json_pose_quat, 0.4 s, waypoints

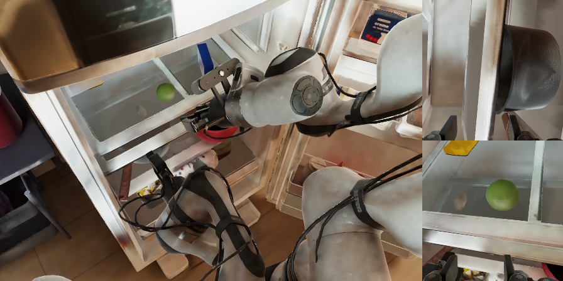R 428 -140 59, 58 42 -70, 45 -88 -16, 51. L 436 -22 -108, 94 22 -27, -24 -15 -96, 56. Camera -104 8 808, 51 -18 -84, -34 -94 0
{"right": {"position": [0.428, -0.140, 0.059], "rotation": [0.163, -0.902, -0.183, -0.355], "gripper": 0.051}, "left": {"position": [0.436, -0.022, -0.108], "rotation": [0.458, -0.645, 0.466, -0.397], "gripper": 0.056}}

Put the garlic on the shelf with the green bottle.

{"done": true}
